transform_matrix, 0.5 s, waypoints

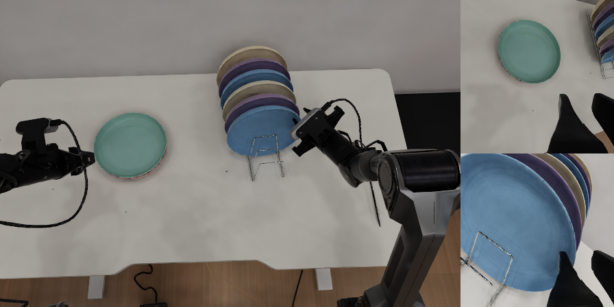R 453 -221 158, 81 35 -48, 55 -73 40, 30. L 322 272 249, 46 -37 -81, -10 -92 37, 29. Camera -9 -33 994, 41 -1 -91, -4 -100 -1
right matrix: 0.207 0.553 0.807 0.453 0.590 -0.729 0.348 -0.221 0.781 0.404 -0.477 0.158; gripper: 0.030
left matrix: 0.883 -0.097 0.459 0.322 0.093 -0.923 -0.374 0.272 0.460 0.373 -0.806 0.249; gripper: 0.029

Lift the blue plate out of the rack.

right matrix: 0.221 0.563 0.797 0.461 0.585 -0.730 0.354 -0.215 0.781 0.388 -0.490 0.151
left matrix: 0.876 -0.112 0.469 0.317 0.088 -0.920 -0.383 0.264 0.474 0.377 -0.796 0.262; gripper: 0.030
